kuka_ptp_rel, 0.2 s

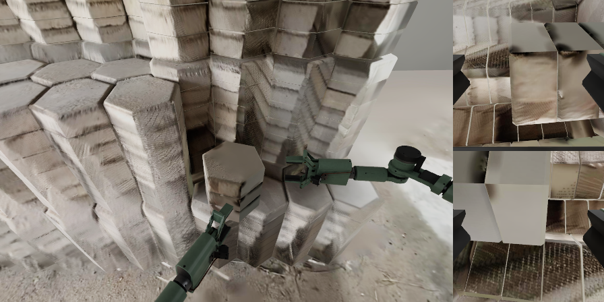R joints 127 -39 -131 -82 -25 -45 -3, 603 -229 720, 24 96 -12, 2 12 99, 75. L joints 95 104 -29 -99 78 42 21, 432 -28 720, 83 -54 -12, -10 6 -99, 75. Torso joints 363. Base. Head -4 42. Camera 103 -7 1254, 75 -3 -66, -5 -100 0

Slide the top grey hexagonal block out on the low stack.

SET_base({forward 8.3, left -4.2, turn_left 0.01})
